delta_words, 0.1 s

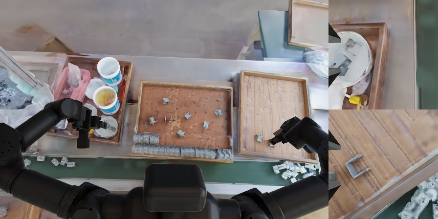R 572 1158 286, -11 99 2, -69 -6 -72, 47. L -320 1108 334, 20 98 9, -98 20 3, 38. Camera 1227, 0 93 36, 100 0 0

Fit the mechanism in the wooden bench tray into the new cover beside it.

R left 4 away 6 tipnear 1 cw 8 tipright 1 open 1 L right 0 tipaway 0 open 1
